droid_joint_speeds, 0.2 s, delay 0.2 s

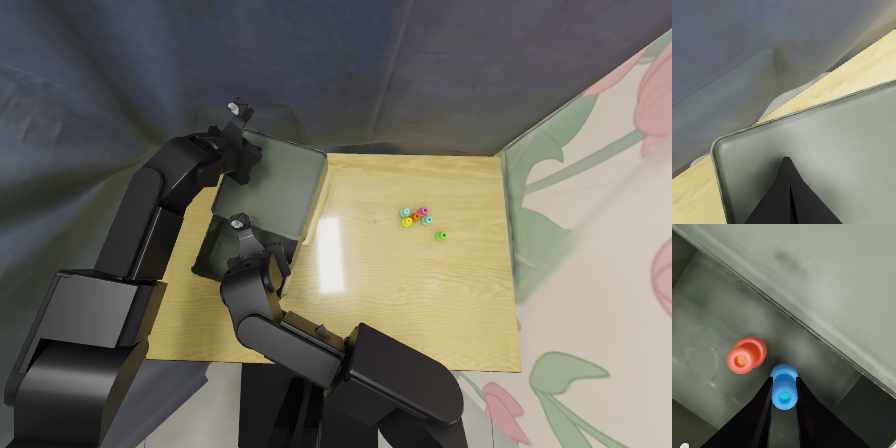R joints -41 8 68 -82 -38 -45 73, 572 21 183, 32 11 -94, 32 -95 -1, 18. L joints 55 2 -20 32 13 -24 -49, 788 38 226, 47 -35 -81, -60 -80 -1, 0. Torso joints 0. Base. Camera 559 -136 752, 14 1 -99, 0 -100 -1

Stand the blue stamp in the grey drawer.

[0.00, 0.00, 0.00, 0.00, 0.00, 0.00, 0.00, 0.94, 0.00, 0.00, 0.00, 0.00, 0.00, 0.00, 0.00, 1.00, 0.000, 0.000, 0.000, 0.00]
